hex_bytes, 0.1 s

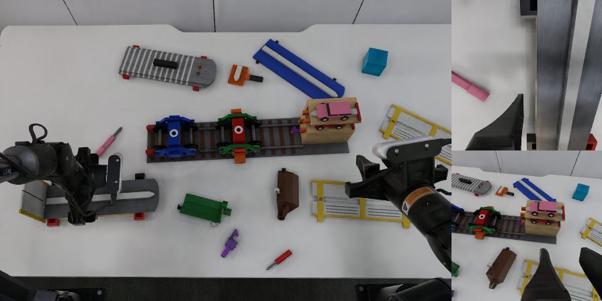R 262 613 235, -15 65 75, 98 0 19, 40. L -304 801 225, 0 100 1, 7 1 -100, 99. Camera 845, -1 92 38, 100 1 0

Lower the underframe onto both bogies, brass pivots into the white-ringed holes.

80080080080080080098180480182A800800800010
